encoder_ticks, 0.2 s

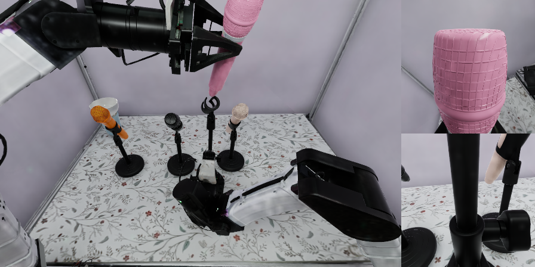R joints 71 130 74 25 77 31, 306 -8 100, 99 -13 -11, -14 -99 -1, 16. L joints -51 102 127 -34 37 34, 216 -33 510, 4 -99 -12, -87 3 -49, 35. Camera -91 9 579, 77 2 -64, 2 -100 -1
2859,3521,2886,2333,2923,2399,16,1472,3205,3491,1666,2465,2434,35

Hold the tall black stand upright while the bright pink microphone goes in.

2859,3521,2886,2333,2923,2396,0,1471,3218,3501,1651,2462,2433,0
